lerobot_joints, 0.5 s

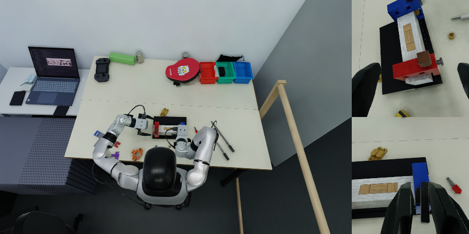R joints -105 -36 142 -44 105 -67 -80, 302 -79 136, 87 -2 -49, -3 -100 -3, 18. L joints -51 64 -46 7 -30 -6 -67, 310 89 146, 12 -79 -60, -92 13 -36, 81. Camera -155 -40 1126, 48 0 -88, 3 -100 2
{"right_j1.pos": -104.6, "right_j2.pos": -35.8, "right_j3.pos": 142.4, "right_j4.pos": -43.5, "right_j5.pos": 104.9, "right_j6.pos": -67.1, "right_j7.pos": -80.4, "right_grip.pos": 22, "left_j1.pos": -50.8, "left_j2.pos": 64.0, "left_j3.pos": -46.0, "left_j4.pos": 7.5, "left_j5.pos": -30.2, "left_j6.pos": -5.8, "left_j7.pos": -66.7, "left_grip.pos": 99}

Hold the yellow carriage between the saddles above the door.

{"right_j1.pos": -102.2, "right_j2.pos": -54.5, "right_j3.pos": 135.8, "right_j4.pos": -23.8, "right_j5.pos": 112.5, "right_j6.pos": -39.0, "right_j7.pos": -27.3, "right_grip.pos": 21, "left_j1.pos": -65.7, "left_j2.pos": 57.8, "left_j3.pos": -54.6, "left_j4.pos": 19.8, "left_j5.pos": -11.9, "left_j6.pos": -7.8, "left_j7.pos": -78.1, "left_grip.pos": 100}
